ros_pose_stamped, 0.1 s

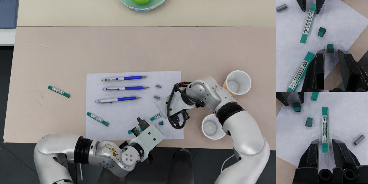R 261 -69 16, -28 50 -82, 87 50 2, 19. L 187 -33 16, 44 -48 -76, -74 -67 0, 19. Camera 164 -25 864, 18 5 -98, 3 -100 -5
right_pose: {position: {x: 0.2606, y: -0.0687, z: 0.0164}, orientation: {x: -0.474, y: -0.827, z: -0.158, w: 0.257}}
right_gripper: {position: 0.0187}
left_pose: {position: {x: 0.1867, y: -0.0330, z: 0.0158}, orientation: {x: 0.857, y: -0.380, z: 0.320, w: 0.139}}
left_gripper: {position: 0.0188}

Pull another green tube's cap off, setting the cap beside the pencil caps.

right_gripper: {position: 0.0192}
left_pose: {position: {x: 0.1859, y: -0.0310, z: 0.0227}, orientation: {x: 0.858, y: -0.378, z: 0.319, w: 0.138}}
